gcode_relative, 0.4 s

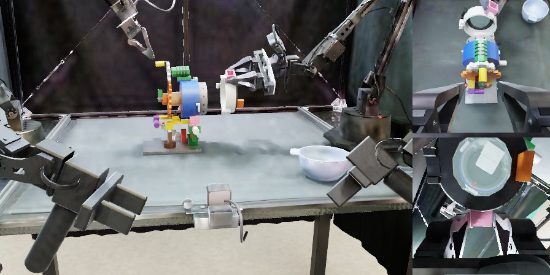R 39 -96 204, 3 100 -7, -87 -1 -50, 28. L 65 123 262, 0 -58 -81, -100 -1 0, 44. Camera -1022 106 369, 95 -11 -30, -12 -99 0

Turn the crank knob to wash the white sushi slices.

T1 G91 G1 X-0.3 Y5.4 Z-0.7 A0.0 B0.0 C0.0 S0.0
T2 G91 G1 X0.0 Y0.0 Z0.0 A0.0 B0.0 C0.0 S44.2
